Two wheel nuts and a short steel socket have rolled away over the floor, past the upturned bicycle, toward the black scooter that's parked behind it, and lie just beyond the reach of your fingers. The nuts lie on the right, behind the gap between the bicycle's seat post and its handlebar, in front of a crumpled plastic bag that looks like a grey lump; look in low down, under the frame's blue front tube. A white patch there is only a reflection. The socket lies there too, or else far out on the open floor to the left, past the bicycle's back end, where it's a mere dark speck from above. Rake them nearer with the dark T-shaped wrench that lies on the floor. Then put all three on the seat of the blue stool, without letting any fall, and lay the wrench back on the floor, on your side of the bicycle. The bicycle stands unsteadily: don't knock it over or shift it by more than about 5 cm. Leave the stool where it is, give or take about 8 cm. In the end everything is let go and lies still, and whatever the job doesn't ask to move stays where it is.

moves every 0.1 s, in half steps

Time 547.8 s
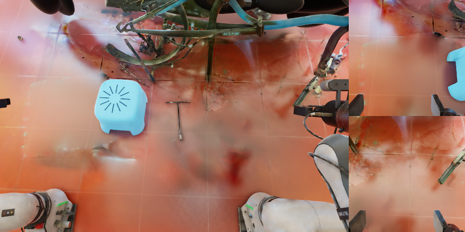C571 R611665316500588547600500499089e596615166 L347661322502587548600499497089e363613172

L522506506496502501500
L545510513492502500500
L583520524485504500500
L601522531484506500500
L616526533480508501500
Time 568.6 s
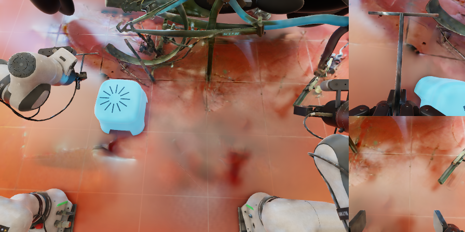C571 R611665316500588547600500499089e596615166 L396698364497591541600500509011e360587240

L624472484500510500490
L627478479502510499490
L626484477502510501490
L625490471502508501490
L625492471502508501490
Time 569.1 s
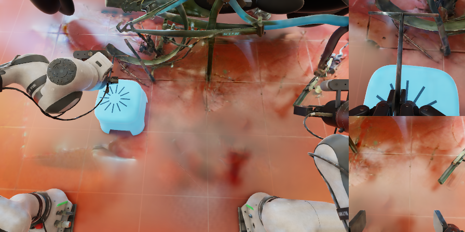C571 R611665316500588547600500499089e596615166 L431693357501591542600499499011e366588242

L622500470502510501490
L622508468505508503490
L619520466505508503490
L615528467506508500490
L605540468506506500490
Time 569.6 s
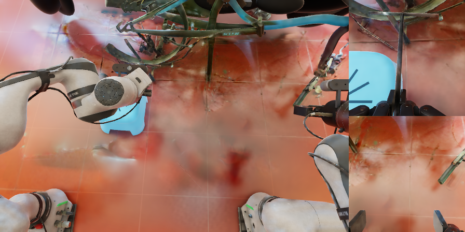C571 R611665316500588547600500499089e596615166 L463698346505589545600499491011e376591250

L599548468508506500490
L592562463508506500490
L584568465508506500490
L572584466508506500490
L568592467510504499490
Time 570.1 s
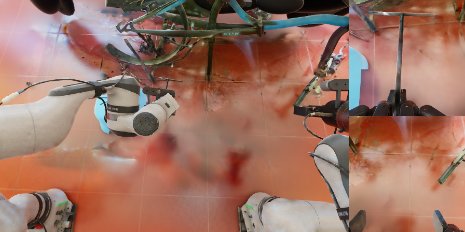C571 R611665316500588547600500499089e596615166 L485717335508587549599500485011e389599261

L557606466512504499490
L551610468512504497490
L535608474510502497490
L523602484508500498490
L514580496506500498490
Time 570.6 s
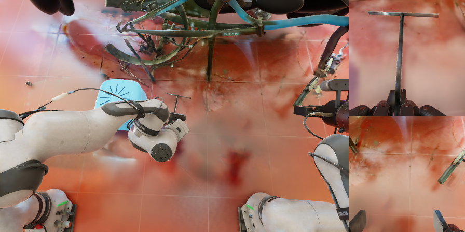C571 R611665316500588547600500499089e596615166 L495746327509583555599501483011e405612268

L508566500
L503542505
L502528506
L503514505
L501510504
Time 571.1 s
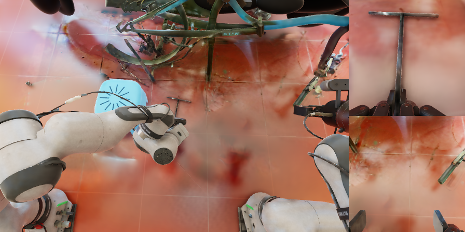C571 R611665316500588547600500499089e596615166 L496756327509583555599500483011e411618270

L499506504502500499524
L499500504502500499524
L501496504502502499523
L499498502502500499513
hold
